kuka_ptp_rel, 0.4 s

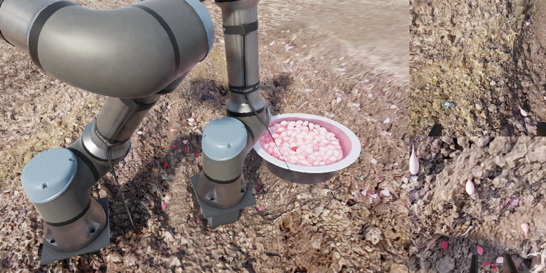R joints -52 -99 -114 -64 85 -12, 460 -53 209, -5 -15 -99, 77 -64 6, 27. L joints -45 -53 -111 -86 70 41, 372 265 532, 47 -1 -88, 0 -100 1, 88. Camera -505 9 753, 75 -25 -61, -31 -95 0

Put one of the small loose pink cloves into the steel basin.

R: PTP_REL {A1 1.23, A2 -7.71, A3 2.58, A4 2.23, A5 0.02, A6 -3.19}
R: GRIP(26.4)
